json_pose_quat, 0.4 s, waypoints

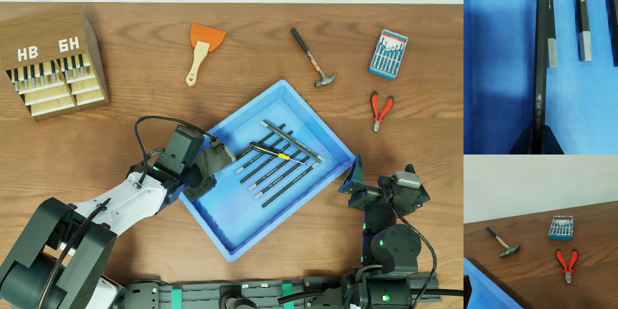R 236 -293 177, 97 -20 -12, -21 -97 -10, 99. L 274 47 26, 30 -40 -86, -86 -51 -7, 7. Camera 30 30 885, 32 -4 -95, -3 -100 3
{"right": {"position": [0.236, -0.293, 0.177], "rotation": [0.035, 0.741, -0.113, 0.661], "gripper": 0.099}, "left": {"position": [0.274, 0.047, 0.026], "rotation": [0.099, 0.834, -0.487, 0.241], "gripper": 0.007}}

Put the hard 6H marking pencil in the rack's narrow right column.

{"left": {"position": [0.284, 0.041, 0.048], "rotation": [0.101, 0.830, -0.483, 0.261], "gripper": 0.000}}
